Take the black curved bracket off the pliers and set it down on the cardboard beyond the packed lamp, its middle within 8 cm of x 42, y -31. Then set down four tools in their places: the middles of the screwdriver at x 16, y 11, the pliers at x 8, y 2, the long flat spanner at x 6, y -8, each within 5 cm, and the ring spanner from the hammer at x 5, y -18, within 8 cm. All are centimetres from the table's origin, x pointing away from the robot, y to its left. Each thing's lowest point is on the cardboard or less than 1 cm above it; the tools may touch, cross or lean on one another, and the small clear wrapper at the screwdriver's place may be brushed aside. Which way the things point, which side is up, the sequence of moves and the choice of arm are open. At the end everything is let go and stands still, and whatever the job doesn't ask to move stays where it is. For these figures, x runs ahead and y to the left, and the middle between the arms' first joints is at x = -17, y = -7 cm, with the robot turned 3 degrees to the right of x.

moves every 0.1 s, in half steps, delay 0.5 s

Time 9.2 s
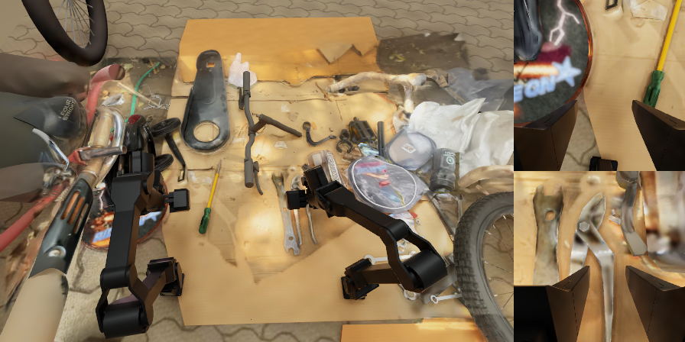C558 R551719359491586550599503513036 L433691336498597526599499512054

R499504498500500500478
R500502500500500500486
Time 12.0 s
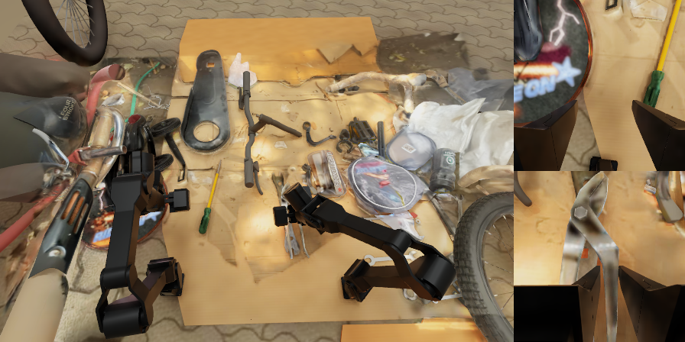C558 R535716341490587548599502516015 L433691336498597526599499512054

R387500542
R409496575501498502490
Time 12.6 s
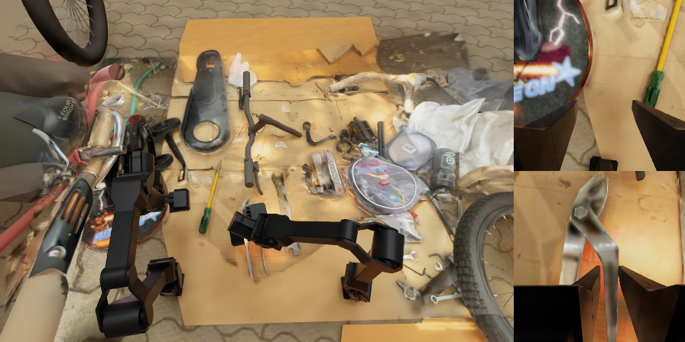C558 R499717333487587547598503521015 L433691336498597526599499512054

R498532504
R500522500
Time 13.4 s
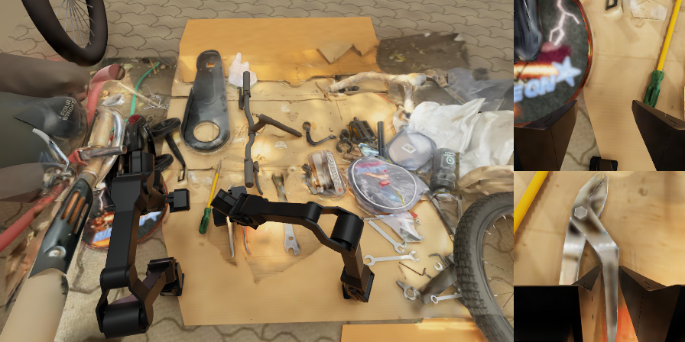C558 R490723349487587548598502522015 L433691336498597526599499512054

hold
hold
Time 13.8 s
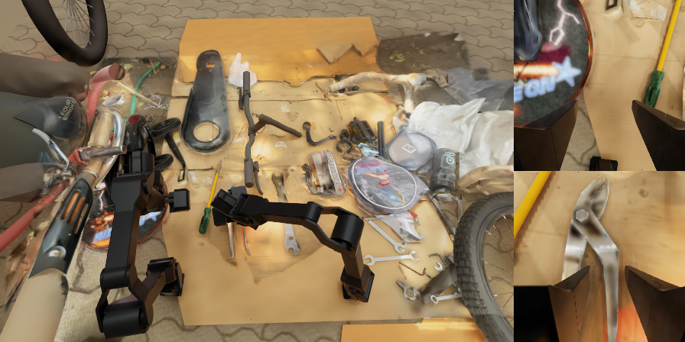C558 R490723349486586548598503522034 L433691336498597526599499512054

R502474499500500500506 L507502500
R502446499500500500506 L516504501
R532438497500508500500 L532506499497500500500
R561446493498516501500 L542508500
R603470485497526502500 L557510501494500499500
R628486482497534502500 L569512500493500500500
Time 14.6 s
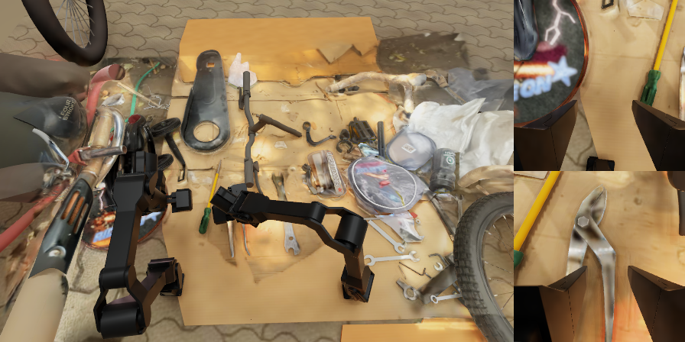C558 R492715348487587548598503521040 L436691336498597526599499512054

R641492477495536503500 L579514500493498497500
R640492479496538501500 L581512503493500497500
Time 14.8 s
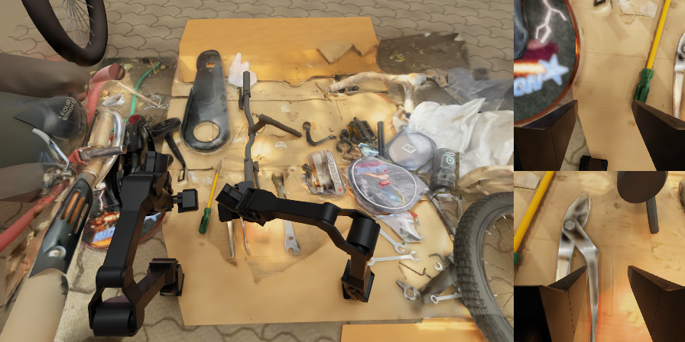C558 R501711347491587548599503513040 L442692336498597524599499512054

R640494479496536501500 L580512502493500497500
R640494479495536503500 L580512502494500499500
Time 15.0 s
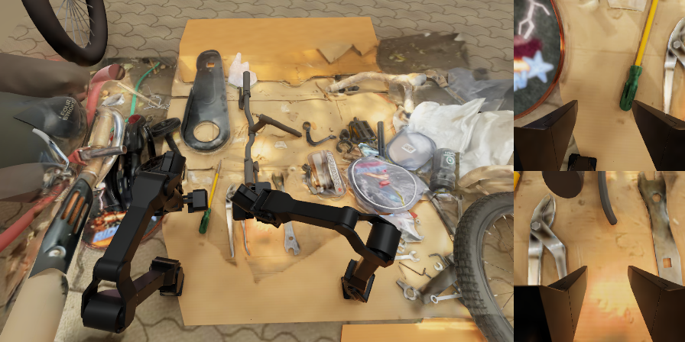C558 R512711345495588548600504503040 L447693336498598522599499512054

R641496480495536503500 L581512503494500499500
R639496481495536503500 L581514503493500497500
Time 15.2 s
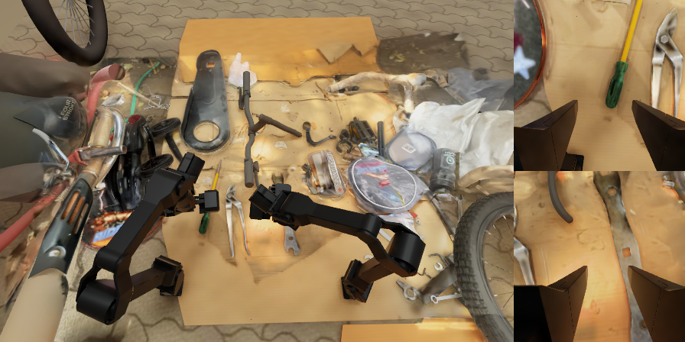C558 R529709342501588547599505488040 L457695336498598519599499512054

R642500485497536502500 L580514502493498497500
R640500486497536502500 L580514502493500497500
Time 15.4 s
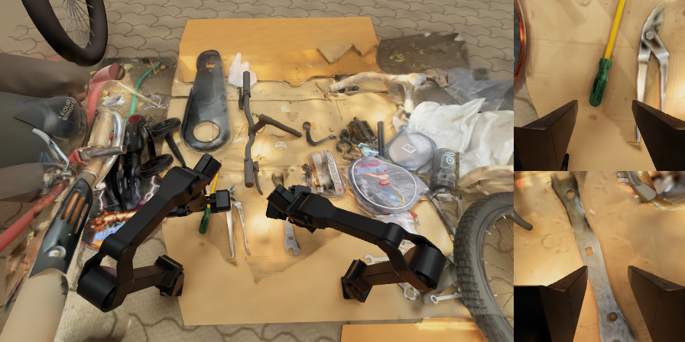C558 R543708340507589545596505474040 L465696336499599516599499512054

R640500483496536501500 L581514506494500499500
R640500479496536501500 L580514509493500500500
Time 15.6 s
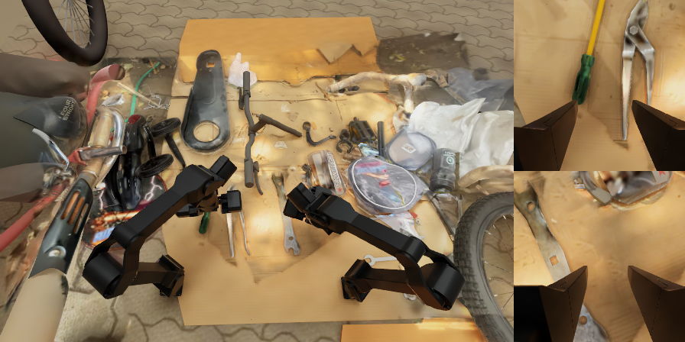C558 R558708338511590542592506462040 L473698337499599514599499512054

R636502459497536502500 L579514510492500499500
R630502444497536502500 L580516512493500497500
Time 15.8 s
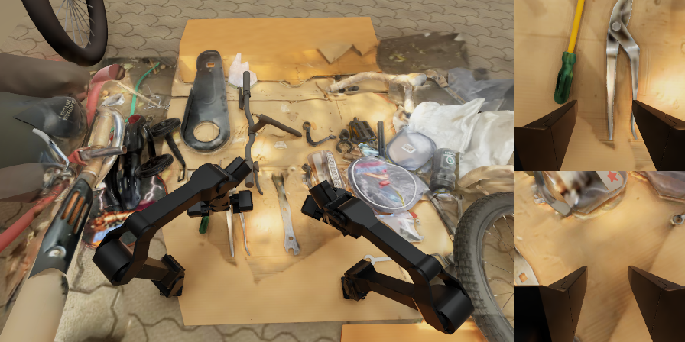C558 R572708336516591539587506450040 L481699337499599512599499512054

R617502423494536502500 L579518514494500499500
R607502413494536502500 L579520517494500499500
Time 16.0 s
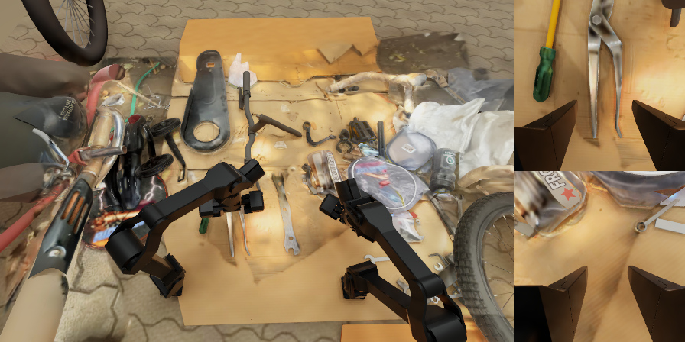C558 R586708335520591535579506440040 L489701337500600510599499512054

R595500395496538501500 L577520521
R583500386497538502500 L577520521496502501500
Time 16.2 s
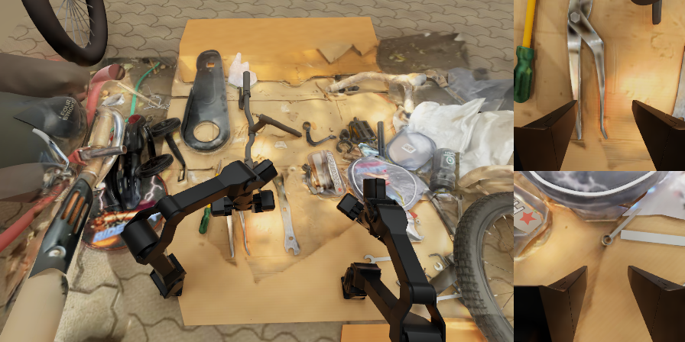C558 R600708332524592531571506430040 L497702338499600508599500512054

R563496376495536503500 L572520522
R549494369495536503500 L569518524496502501500
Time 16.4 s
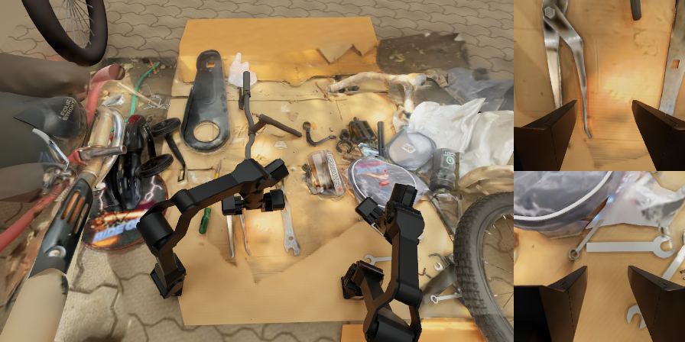C558 R612708324527593527561505421040 L505704340500600506599499512054

R536494368494534502500 L556516524
R529496373496532501500 L547512518497500500500
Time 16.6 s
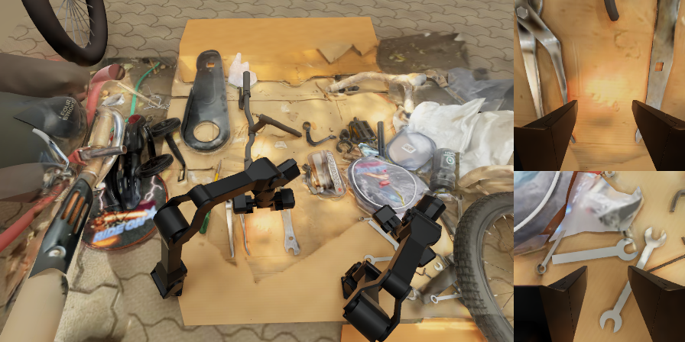C558 R621709314529593521550504414040 L513707342500600504599499513054

R520496407497524502500 L531510512
R513496439498516501500 L521508509
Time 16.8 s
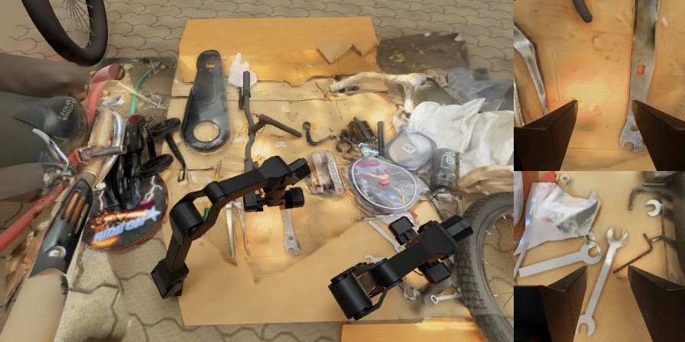C558 R628708302531594516538503408040 L520709344500600503599500511054

R506498474500506500500 L511504505
R501500492
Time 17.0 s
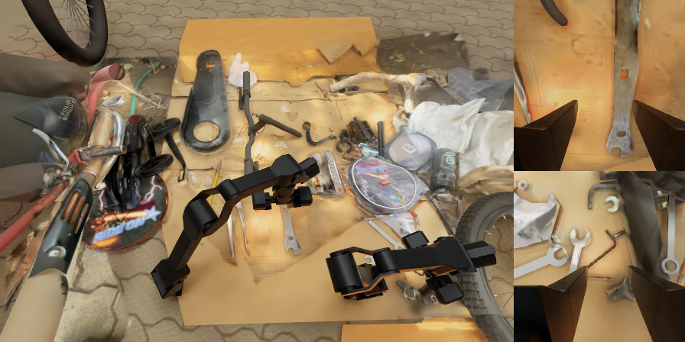C558 R631708292531594512530502405040 L525711346499600502599501511054

hold
hold
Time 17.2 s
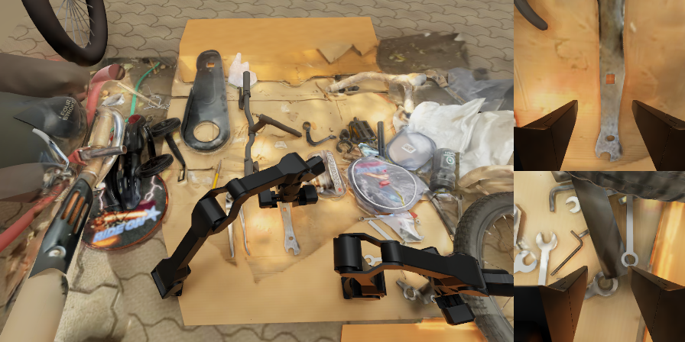C558 R634708278532595506518500402040 L530712348499600501599501511054

hold
hold
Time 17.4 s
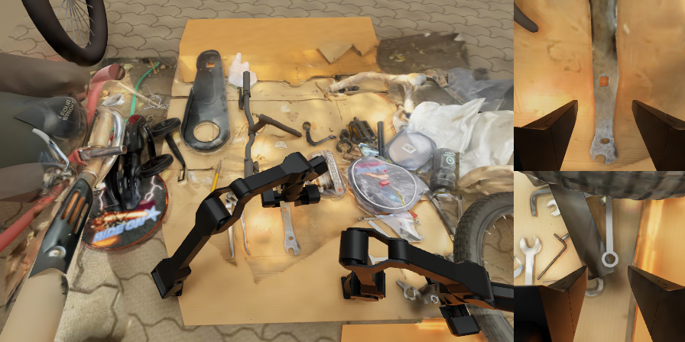C558 R635707275531595505514501401040 L531713349499600501599501512054

R512518499 L498522514
R523538501 L497546524
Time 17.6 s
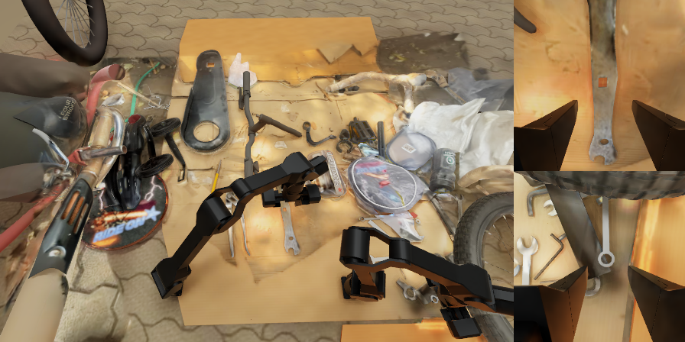C558 R635708275531595506515501401040 L531713349499600501599501512054

R518548502 L498558521
R506548501 L500556510
R500532500 L501538502
R500518500 L501520502
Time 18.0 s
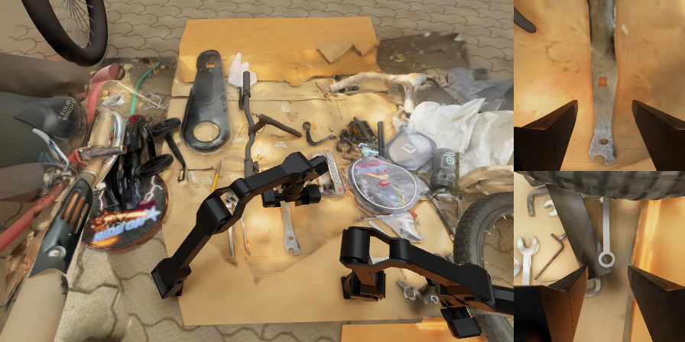C558 R635708275531595506515501401040 L531714349499600501599501512054

R500506500500500500468 L501506502500502500460
R500504500500500500468 L500506500498500501460
